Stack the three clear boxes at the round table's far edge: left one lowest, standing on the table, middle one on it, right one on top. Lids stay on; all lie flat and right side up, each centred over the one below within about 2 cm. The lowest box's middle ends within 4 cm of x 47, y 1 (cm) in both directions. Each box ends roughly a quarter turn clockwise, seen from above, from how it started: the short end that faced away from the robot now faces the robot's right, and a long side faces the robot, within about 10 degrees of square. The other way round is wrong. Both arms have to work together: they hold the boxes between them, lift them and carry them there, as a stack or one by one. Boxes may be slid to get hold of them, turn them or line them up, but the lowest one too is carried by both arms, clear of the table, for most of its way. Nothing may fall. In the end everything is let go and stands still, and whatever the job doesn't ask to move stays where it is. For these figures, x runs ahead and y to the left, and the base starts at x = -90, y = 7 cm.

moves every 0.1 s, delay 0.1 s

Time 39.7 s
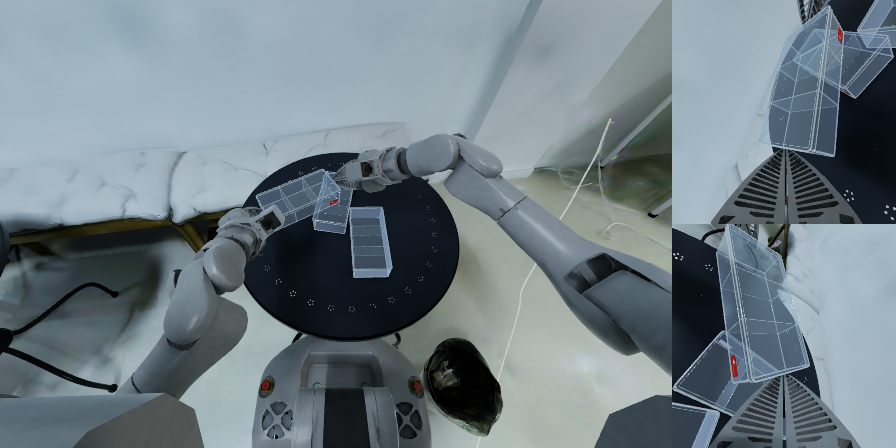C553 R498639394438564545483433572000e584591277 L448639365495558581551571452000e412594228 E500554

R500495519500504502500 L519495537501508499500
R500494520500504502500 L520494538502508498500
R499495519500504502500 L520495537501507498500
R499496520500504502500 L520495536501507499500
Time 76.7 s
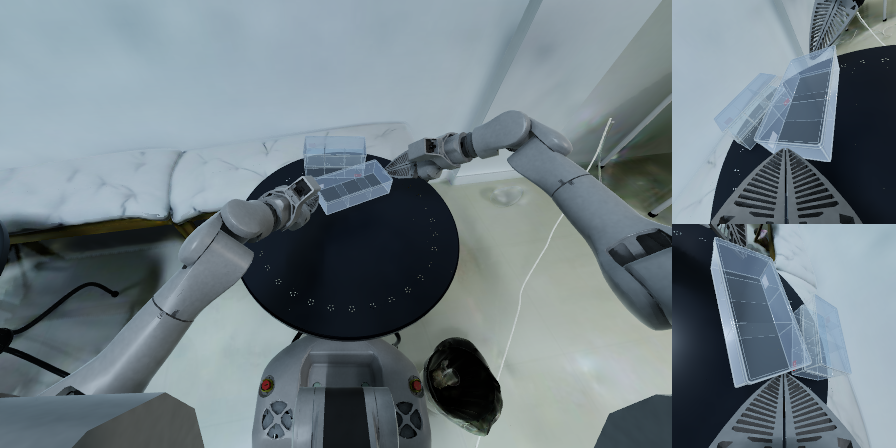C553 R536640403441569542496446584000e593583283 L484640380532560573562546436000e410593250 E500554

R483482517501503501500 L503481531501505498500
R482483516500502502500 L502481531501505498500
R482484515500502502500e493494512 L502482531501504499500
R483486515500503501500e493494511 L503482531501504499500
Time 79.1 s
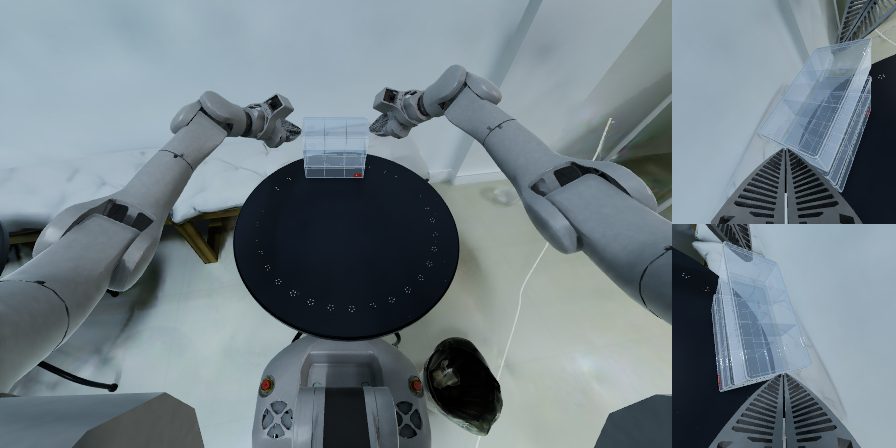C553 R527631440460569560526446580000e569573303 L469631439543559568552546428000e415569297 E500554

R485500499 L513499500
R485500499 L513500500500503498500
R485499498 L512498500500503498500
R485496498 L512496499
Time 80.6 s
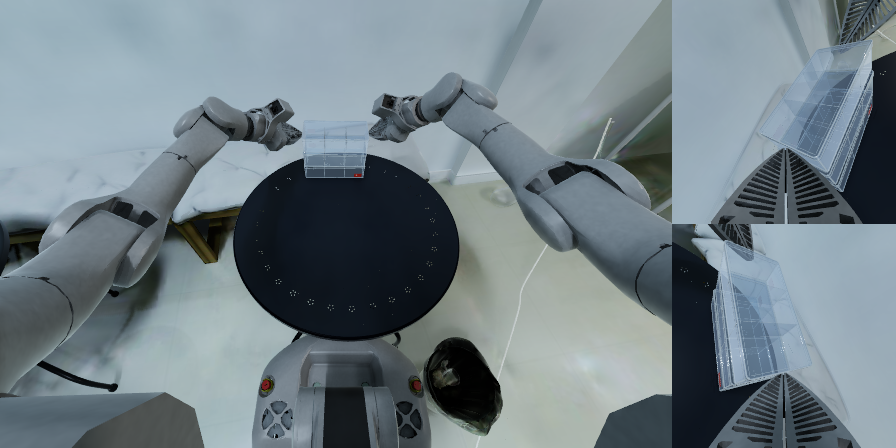C553 R527635440460569560526446580000e568572304 L469635440543559568552546428000e416568299 E500554

R494500499500499501500 L503499500
R499502499500500500500 L498500500500500500500
R505500499 L492498500
R510498500 L487496500
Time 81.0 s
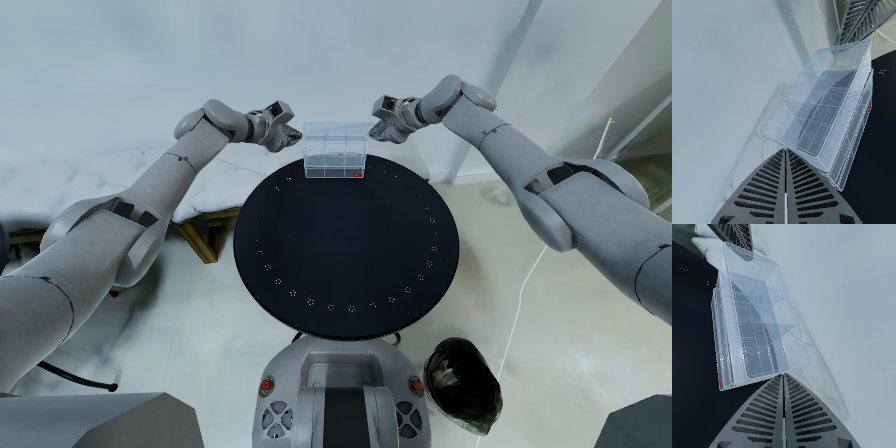C553 R528635441460569560526445580000e568573304 L469636440543559568552546428000e416568298 E500554

R513490496500499500514 L485488496500500500514
R514482493500499501508 L485482492500500500508
R518477491500500501540 L481479488500500500540
R521477489500501500540 L479478486499500500540
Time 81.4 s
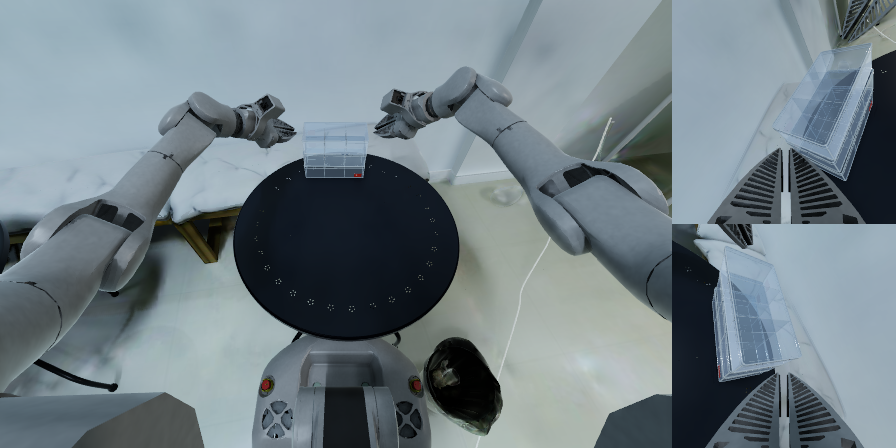C553 R533630439459569560525445580016e573573302 L463630438543559568551546428015e411568296 E500554

R521475488500501500540 L478477486499499500540
R521475487500500500540 L478476486500499500540
R519479489500500500535 L482482488500500500537
R515484491500500500518 L486487490499500500521
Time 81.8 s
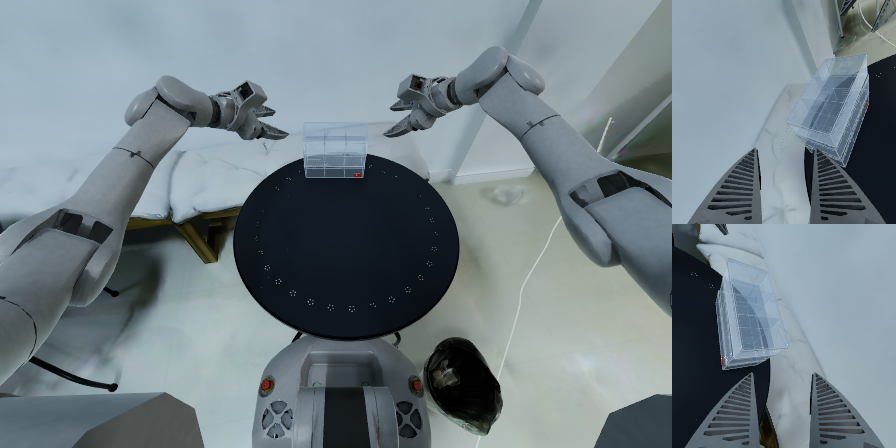C553 R541619435460569560525445580078e581574299 L454620433542559569552547428076e404568290 E500554

R508492495500500500506 L493493494499500499508
R503498498 L498498498
L501501499
L502500499
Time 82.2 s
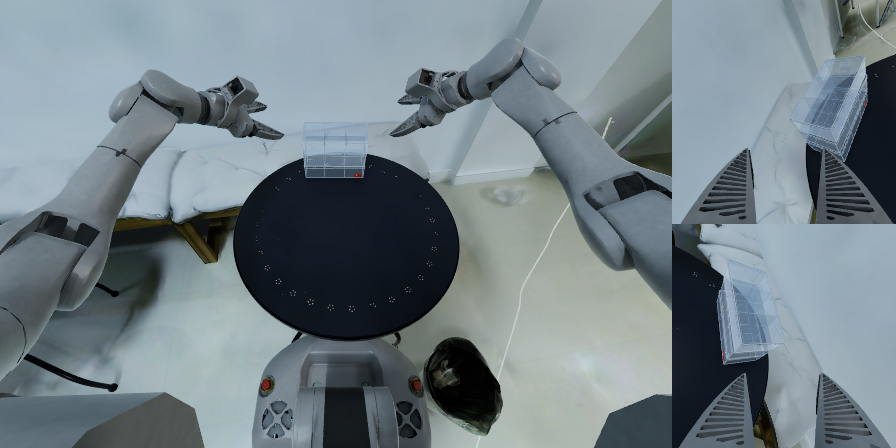C553 R544616433460569561525445579090e584574298 L451618432542559569552546428089e402567288 E500554

L502499499
L502499499
hold
hold
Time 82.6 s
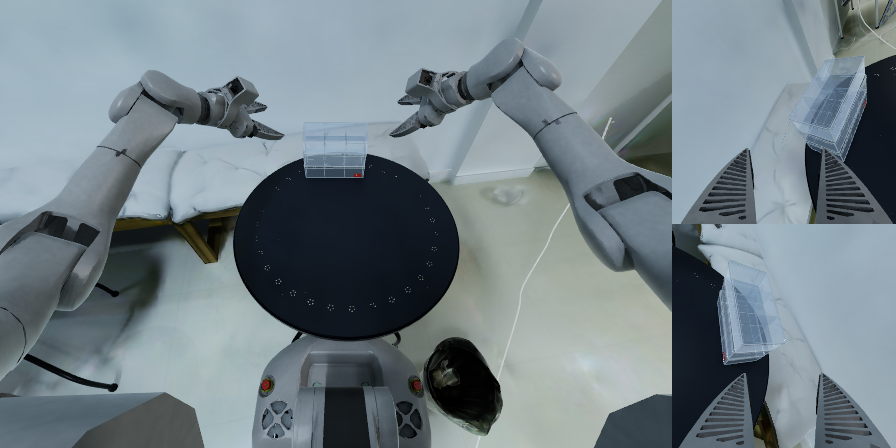C553 R544616433460569560525445579090e584574298 L452618432543559569552546428089e402567288 E500554

hold
hold
hold
hold
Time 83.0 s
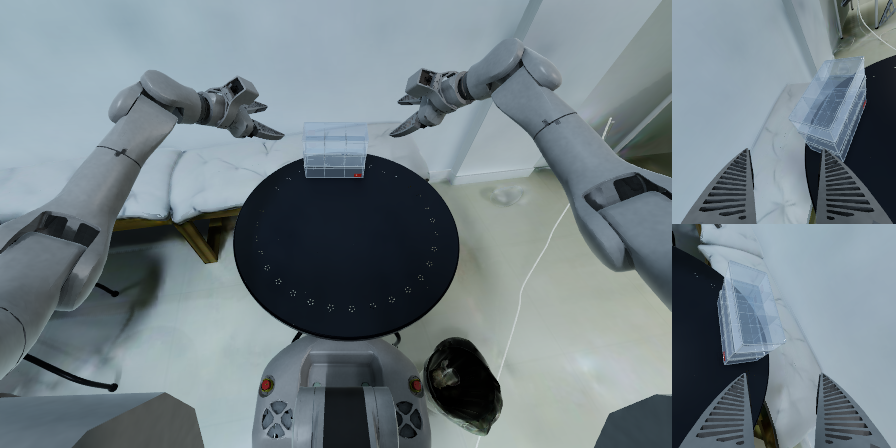C553 R544616433460569560525445579090e584574298 L452618431543559568552546428089e402567288 E500554

hold
hold
hold
hold
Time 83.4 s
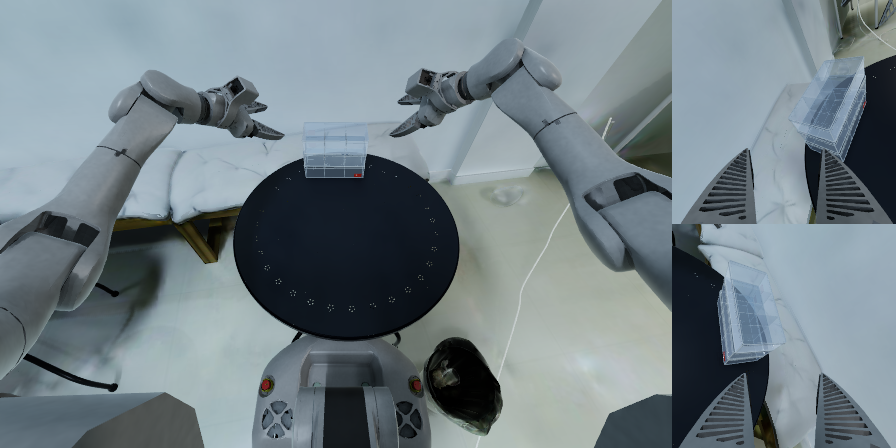C553 R544616433460569560525445579090e584574298 L452618431543559568552546428089e402567288 E500554

hold
hold
hold
hold
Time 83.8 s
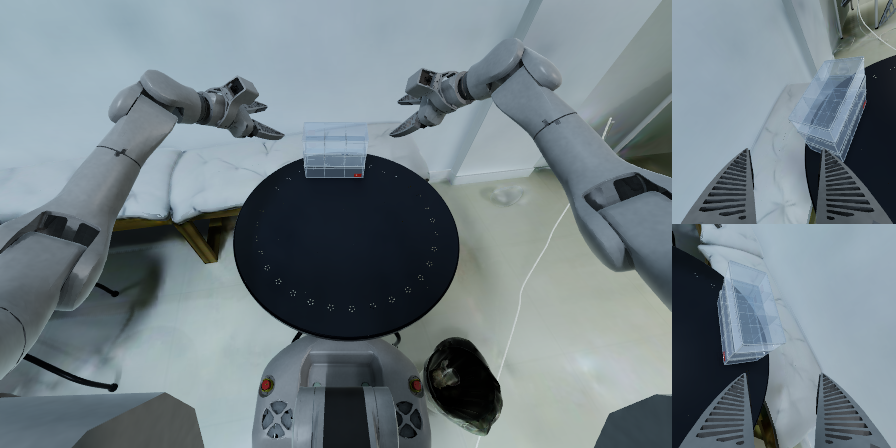C553 R544616433460569560525445579090e584574298 L452618431543559568552546428089e402567288 E500554

done
